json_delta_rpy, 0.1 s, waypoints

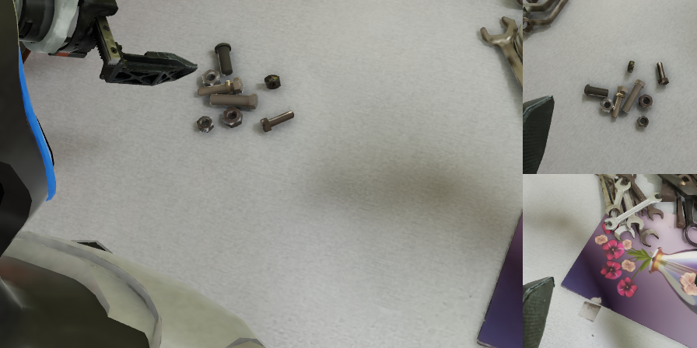R 164 -273 193, 74 34 -58, 41 -91 -2, 82. L 310 126 127, 54 -48 -69, -74 -67 -11, 82. Camera -64 -220 701, 40 33 -85, 38 -91 -17

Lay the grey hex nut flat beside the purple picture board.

{"left": {"position": {"x": 24.6, "y": -7.2, "z": -50.0}, "rotation": {"roll": 9.1, "pitch": 14.8, "yaw": -9.5}}}
